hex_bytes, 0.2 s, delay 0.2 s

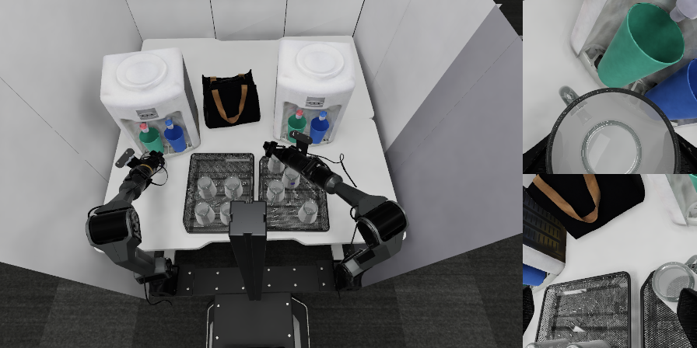R 67 864 559, -44 55 71, 81 59 4, 98. L -405 940 547, -17 70 69, 69 -42 59, 70. Camera 1091, 1 88 47, 100 -1 0

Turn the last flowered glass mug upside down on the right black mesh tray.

7447A873A95B7C492F03E5E59CA7115B46F675FB53
